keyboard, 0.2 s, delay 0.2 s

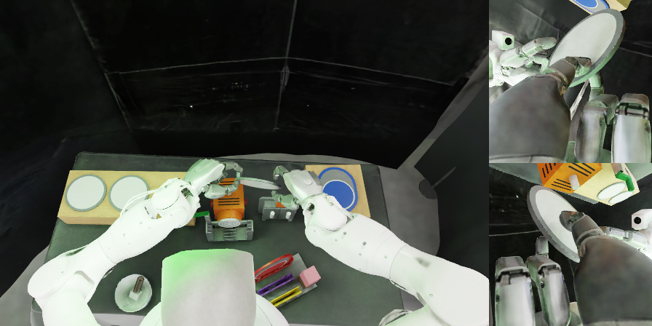R 111 934 431, -42 84 34, -16 29 -94, 31, tips -48 -75 198, -46 -115 198, -26 -78 97, -6 -80 91, 13 -87 80. L 5 929 450, 77 63 13, 5 -27 96, 4, tips -39 89 189, -40 101 189, -25 78 97, -4 81 92, 15 85 82. Camera 1220, 2 88 48, 100 -2 0

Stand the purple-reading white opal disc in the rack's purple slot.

R> x31 thumb 7 -13 -6 index 6 17 -7 L> x4
